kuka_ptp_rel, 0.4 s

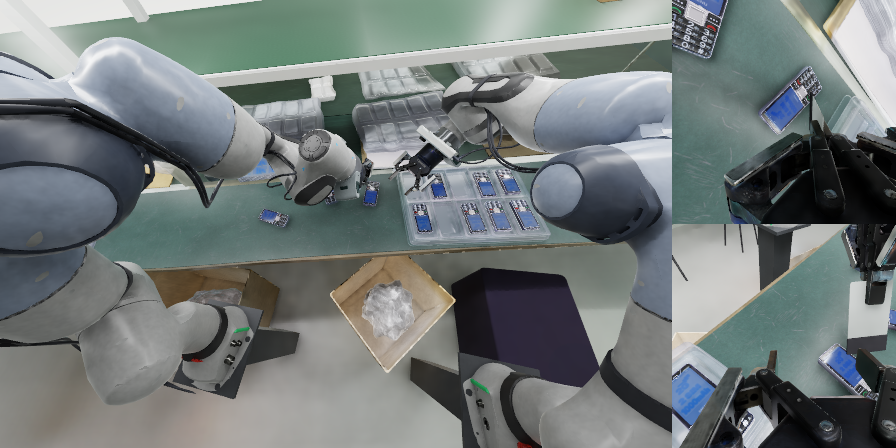R joints 12 50 -1 -78 47 87 36, 543 -81 110, -59 62 -51, 68 72 9, 77. L joints -36 17 4 -134 15 184 79, 533 32 127, 46 -27 -85, 67 -52 53, 3. Camera 57 -7 714, 45 16 -88, 19 -98 -8

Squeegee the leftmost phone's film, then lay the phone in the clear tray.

R: PTP_REL {A1 7.63, A2 -7.65, A3 3.15, A4 -10.19, A5 -1.74, A6 16.42, A7 -18.62}
R: GRIP(76.2)
L: PTP_REL {A1 8.75, A2 -2.67, A3 1.86, A4 -5.02, A5 0.20, A6 3.47, A7 -0.62}
L: GRIP(0.0)
